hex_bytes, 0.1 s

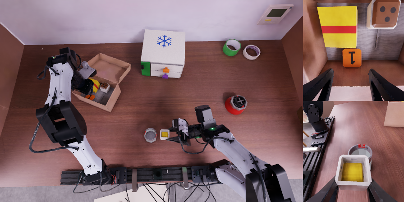R 76 784 139, -91 42 -6, 1 17 99, 40. L -321 780 355, 2 100 0, 92 -2 -38, 50. Camera 894, 0 93 36, 100 0 0

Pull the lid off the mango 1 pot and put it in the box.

81D7C985483B8268D6C8F7E07E87C381780877277C
